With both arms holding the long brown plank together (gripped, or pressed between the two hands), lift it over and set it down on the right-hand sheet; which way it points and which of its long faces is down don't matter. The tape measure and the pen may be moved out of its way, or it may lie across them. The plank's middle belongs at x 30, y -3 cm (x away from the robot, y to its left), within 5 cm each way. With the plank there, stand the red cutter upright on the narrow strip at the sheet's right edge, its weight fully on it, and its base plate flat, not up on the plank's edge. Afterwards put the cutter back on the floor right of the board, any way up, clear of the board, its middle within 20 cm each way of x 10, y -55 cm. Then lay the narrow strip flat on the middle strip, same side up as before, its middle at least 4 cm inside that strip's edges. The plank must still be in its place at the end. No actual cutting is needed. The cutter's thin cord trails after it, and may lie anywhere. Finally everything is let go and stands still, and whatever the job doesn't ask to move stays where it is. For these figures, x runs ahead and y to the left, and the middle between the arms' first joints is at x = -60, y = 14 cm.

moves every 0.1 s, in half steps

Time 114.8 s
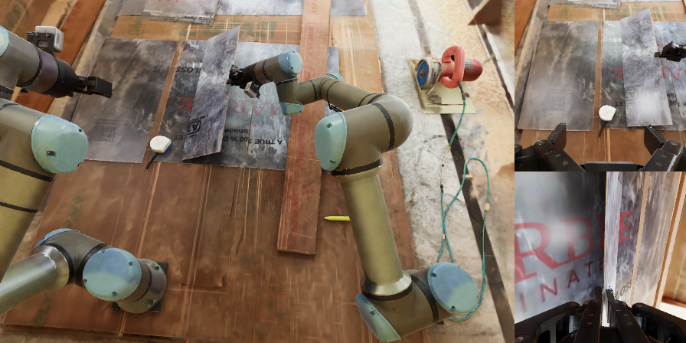C561 R471729471429561535437423506007 L401644384503588548600501493088

R512524498
R510524499
R510524499
R510526499
R510524499
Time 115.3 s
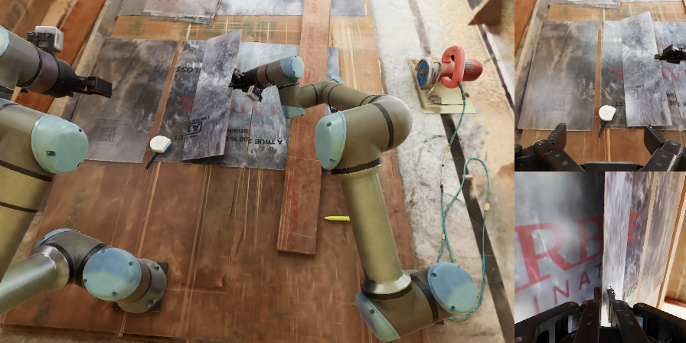C561 R473733471429561535437423506009 L401644384503588548600501493088

R508524499
R508522499
R508520497
R508520497
R506520498
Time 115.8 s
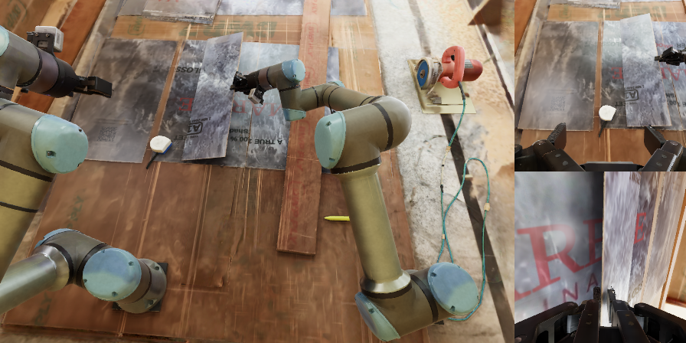C561 R474736471429561535437423506010 L401644384503588548600501493088

R506518500
R506516498
R506516498
R506516498
R504512501
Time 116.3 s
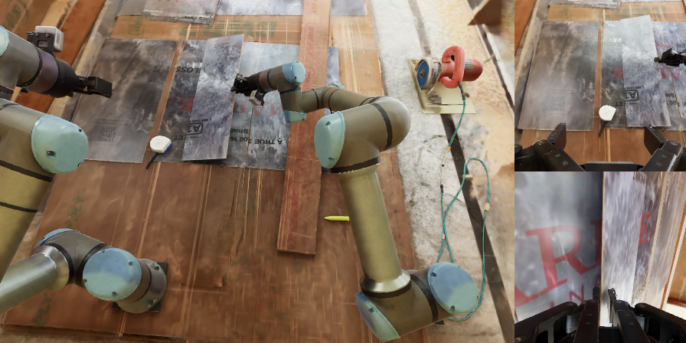C561 R474738471429561535437423506011 L401644384503588548600501493088

R504512501
R504512499
R504510499
R504510499
R504512501
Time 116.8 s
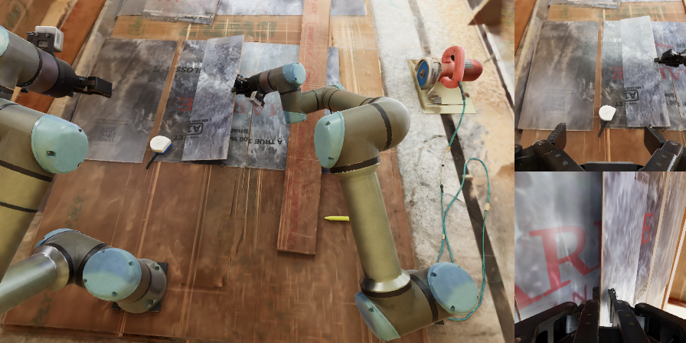C561 R475739471429561535437423506011 L401644384503588548600501493088

R504512501
R504512499
R502510499
R502510499
R504512501
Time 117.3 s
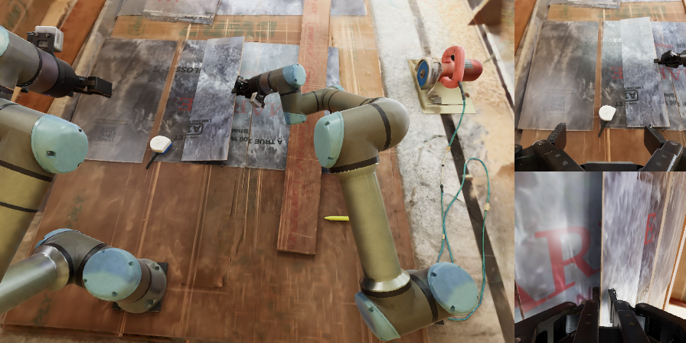C561 R475741471429561535436423506012 L401644384503588548600501493088

R504510501
R504508501
R503506501
R503506501
R503504501
